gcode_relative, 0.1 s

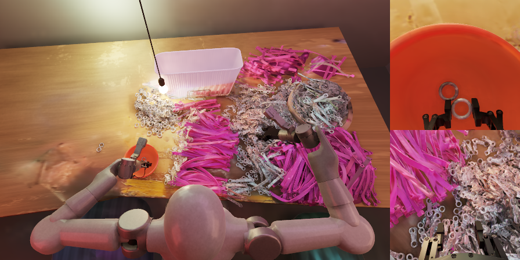R 460 -312 232, 39 41 -82, 73 -68 0, 42. L 338 307 31, 35 -7 -93, -19 -98 0, 28. Camera 55 3 1198, 39 2 -92, 3 -100 -1

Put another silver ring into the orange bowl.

T1 G91 G1 X0.0 Y0.0 Z0.0 A0.0 B0.0 C0.0 S42.6
T2 G91 G1 X0.3 Y1.9 Z6.0 A0.0 B0.0 C0.0 S41.9
